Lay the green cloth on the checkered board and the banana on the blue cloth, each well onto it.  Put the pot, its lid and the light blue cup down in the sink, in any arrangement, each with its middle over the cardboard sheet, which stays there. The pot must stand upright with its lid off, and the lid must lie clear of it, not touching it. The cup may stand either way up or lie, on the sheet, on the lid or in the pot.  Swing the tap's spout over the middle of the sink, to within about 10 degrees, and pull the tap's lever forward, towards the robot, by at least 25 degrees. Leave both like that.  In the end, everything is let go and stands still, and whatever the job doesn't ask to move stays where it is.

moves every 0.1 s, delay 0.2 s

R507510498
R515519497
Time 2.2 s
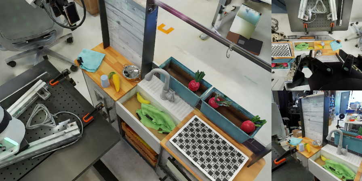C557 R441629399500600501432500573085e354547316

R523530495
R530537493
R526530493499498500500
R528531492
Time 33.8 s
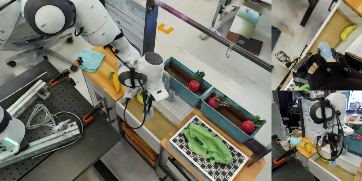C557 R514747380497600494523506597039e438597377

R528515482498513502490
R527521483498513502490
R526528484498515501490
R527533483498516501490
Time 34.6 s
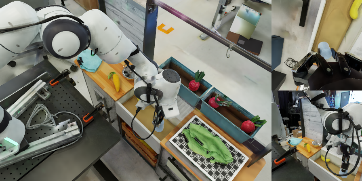C557 R528760368494600494550508586039e445614372

R511524497498508501490
R509519499499505501490
R507515500499504501490
R506512500499503501490
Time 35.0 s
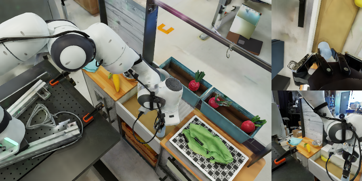C557 R530768366494600493557509582039e447623370

R504511499
R504511499
R503512499
R503513499
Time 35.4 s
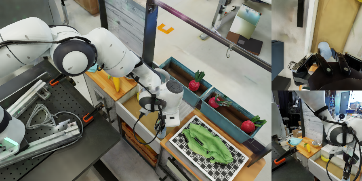C557 R531771366493600493558509581039e447627369

R502513498499502501517
R502513498499501501517
R501513498499501501517
R501512498499501501510
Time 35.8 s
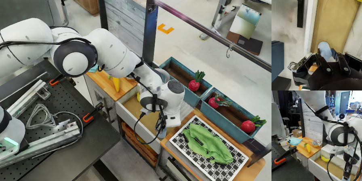C557 R531771366493600494558510581043e447628369

R502507499
R502502500
R501499500
R501497500
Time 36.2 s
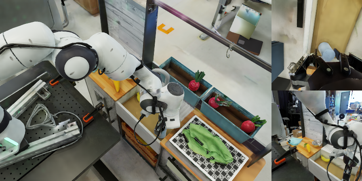C557 R531775366492599493559510580057e447631368

R500497499
R499498498
R498499498
R498500499
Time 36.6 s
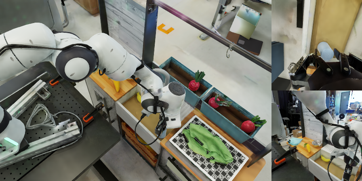C557 R532774366492599493559510580057e447632368

R498500499
R498500499
R498500499
R498500499
R498500499
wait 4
